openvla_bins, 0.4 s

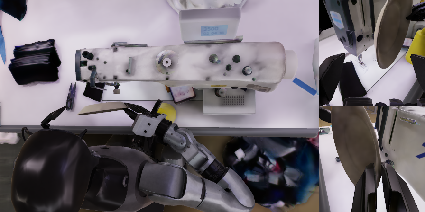R -87 2 703, -84 -48 27, 46 -88 -16, 6. L -240 42 727, 73 -68 5, 68 73 -2, 81. Camera 863, -15 0 -99

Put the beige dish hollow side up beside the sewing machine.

163 141 105 94 61 142 0 121 135 128 128 128 128 254
